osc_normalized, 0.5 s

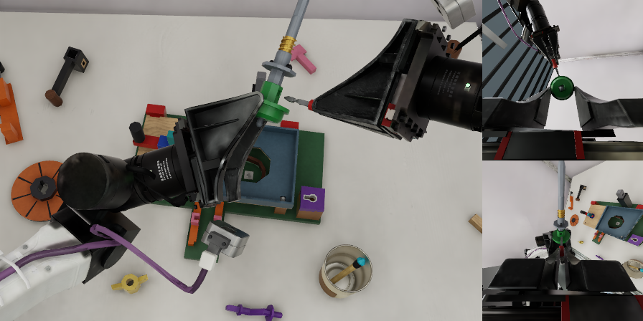R 262 -87 446, 52 75 -40, 21 -57 -80, 10. L 274 -19 405, 14 -92 36, 37 -29 -88, 52. Camera -12 22 863, 44 -4 -90, -1 -100 4

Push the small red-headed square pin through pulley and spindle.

[0.012, 0.010, -0.015, -0.004, 0.007, -0.004, 1.00, 0.000, 0.000, 0.000, 0.000, 0.000, 0.000, 0.77]
